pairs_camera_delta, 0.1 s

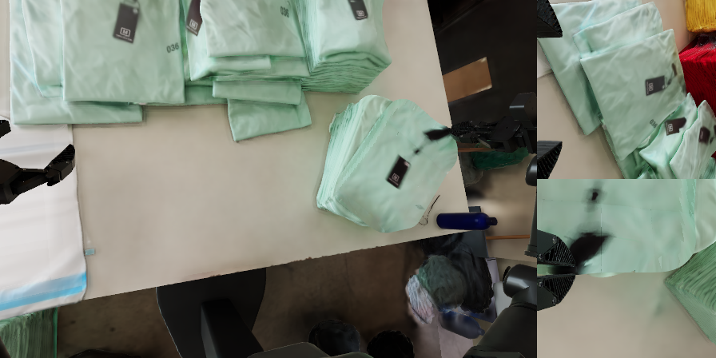R 576 -148 786, -43 -22 88, 60 -80 9, 9. L -444 -89 506, 7 -67 74, 90 37 24, 105. Camera 758, 34 -15 -93

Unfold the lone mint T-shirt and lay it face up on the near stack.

R: position x=-14 y=-28 z=+3 rotation rx=+3.9 ry=+1.7 rz=-5.2 grip=-9
